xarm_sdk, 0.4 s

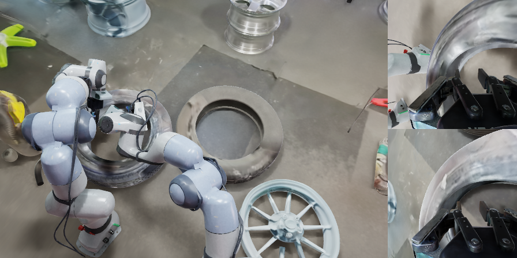R 499 372 199, 63 10 -77, -65 -48 -60, 40. L 345 539 202, -65 -13 -75, 62 47 -63, 40. Camera -90 -215 1337, 48 22 -85, 42 -91 0
right.set_servo_cartesian([499.2, 372.1, 198.6, -142.2, -13.6, -63.8])
right.set_gripper_position(385)
left.set_servo_cartesian([345.1, 538.7, 201.7, -140.0, -13.1, 116.3])
left.set_gripper_position(384)

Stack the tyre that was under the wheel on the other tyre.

right.set_servo_cartesian([500.2, 373.7, 157.9, -142.3, -13.3, -63.7])
right.set_gripper_position(384)
left.set_servo_cartesian([347.7, 540.3, 161.5, -140.1, -13.1, 116.5])
left.set_gripper_position(390)
